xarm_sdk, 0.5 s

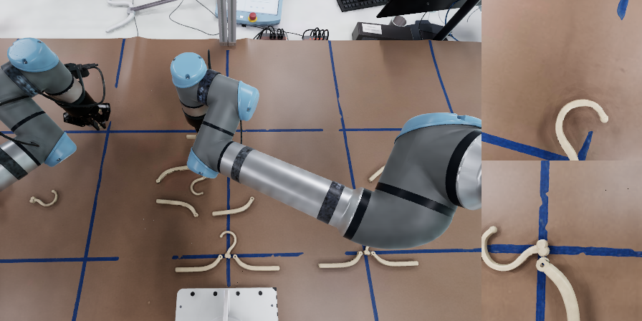R 567 66 40, -1 0 -100, -100 -3 1, 11. L 608 397 43, 0 0 -100, 26 -97 0, 17. Camera 190 -22 798, 36 -3 -93, -3 -100 2
right.set_servo_cartesian([567.5, 65.6, 40.2, 179.6, 0.0, -88.4])
right.set_gripper_position(108)
left.set_servo_cartesian([607.7, 396.5, 42.6, -180.0, -0.2, 14.9])
left.set_gripper_position(167)

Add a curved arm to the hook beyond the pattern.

right.set_servo_cartesian([568.5, 69.7, 37.6, 179.6, 0.1, -88.4])
right.set_gripper_position(0)
left.set_servo_cartesian([606.0, 393.7, 40.0, -180.0, -0.2, 14.0])
left.set_gripper_position(0)
